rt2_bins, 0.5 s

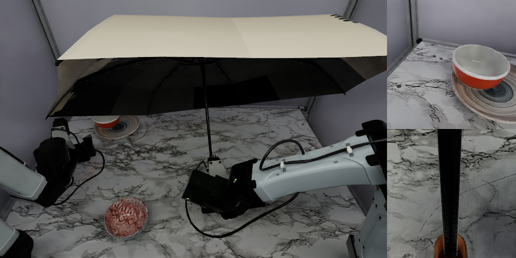R 193 -71 79, 63 6 -77, 13 -99 2, 22. L 368 385 126, 97 19 -17, 21 -97 10, 82. Camera -184 -2 647, 76 -1 -65, 0 -100 1

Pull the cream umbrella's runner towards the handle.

0 127 128 127 127 127 128 255 144 37 178 93 94 76 86
